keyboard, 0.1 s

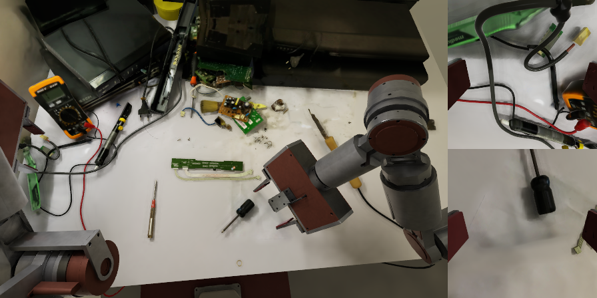R 161 535 69, -28 94 -19, -50 2 87, 84. L -366 543 184, 0 100 -1, -10 1 99, 84. Camera 624, 10 93 35, 99 -10 0

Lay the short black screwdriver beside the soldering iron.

R> a9 s3 q3
